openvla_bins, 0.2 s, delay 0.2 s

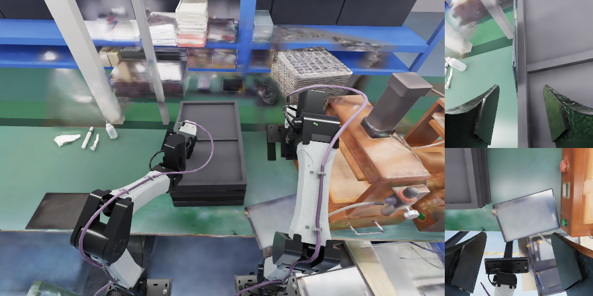R 197 27 681, 1 12 99, 100 -1 -1, 87. L -182 -24 891, -11 -60 79, 91 26 32, 60. Camera 865, 1 -66 -75

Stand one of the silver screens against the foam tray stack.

128 128 128 128 128 128 255 135 133 117 129 137 123 177
